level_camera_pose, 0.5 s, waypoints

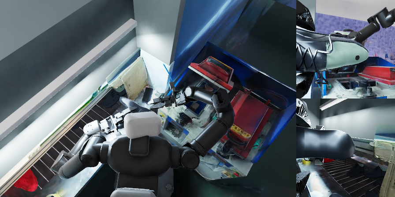R -4 1045 487, -97 18 -17, 16 98 14, 92. L -68 1045 462, 89 -17 42, 14 99 11, 86. Camera 1351, 0 89 46, 100 0 0
R499761372403518483516598514092 L483761365589483542514599511086

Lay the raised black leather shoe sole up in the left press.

R495758367404527495525594523092 L483761365589483542514599511044
